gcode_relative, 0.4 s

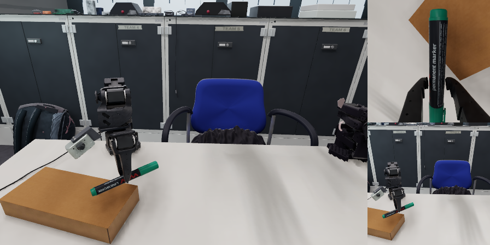R 266 68 106, 27 7 -96, -84 -47 -27, 16. Camera 640 161 387, -91 5 -41, 5 100 1

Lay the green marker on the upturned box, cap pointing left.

G91 G1 X-8.0 Y-49.9 Z2.0 A-0.1 B2.2 C-12.0 S11.2
